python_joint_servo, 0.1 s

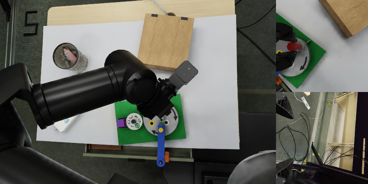R joints 8 -8 -19 -116 11 44 43, 486 -335 195, 79 22 -57, 27 -96 0, 92. L joints -56 70 -98 -126 95 57 40, 184 267 94, 0 0 -100, -71 -70 0, 21. Camera 147 216 865, 10 17 -98, 3 -99 -17
right.servo_j([0.133, -0.132, -0.332, -2.025, 0.188, 0.773, 0.742])
right.gripper.move(0.092)
left.servo_j([-0.985, 1.228, -1.714, -2.200, 1.660, 0.988, 0.695])
left.gripper.move(0.021)

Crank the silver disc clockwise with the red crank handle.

left.servo_j([-0.970, 1.178, -1.717, -2.204, 1.728, 0.970, 0.777])
left.gripper.move(0.006)
